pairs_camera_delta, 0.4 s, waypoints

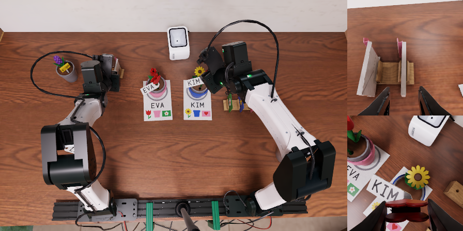R 113 -140 823, -40 -21 89, 76 -62 19, 40. L -239 -162 923, 7 -51 86, 99 12 -1, 29. Camera 926, 3 -33 -94

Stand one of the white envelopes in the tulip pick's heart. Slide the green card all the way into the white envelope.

R: position x=-1 y=+1 z=+5 rotation rx=-0.7 ry=-0.1 rz=-0.5 grip=-40 | L: position x=+0 y=+0 z=+0 rotation rx=+0.0 ry=+0.0 rz=+0.0 grip=-1
